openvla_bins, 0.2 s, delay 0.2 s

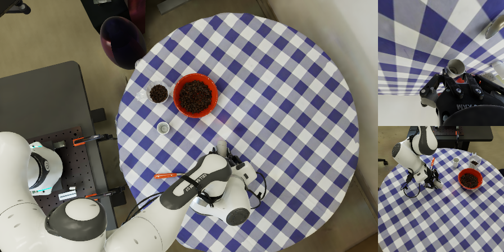R 117 87 1285, -5 -48 88, -98 -17 -14, 41. Camera 1332, 0 -6 -100

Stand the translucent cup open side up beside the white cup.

115 129 128 108 115 145 118
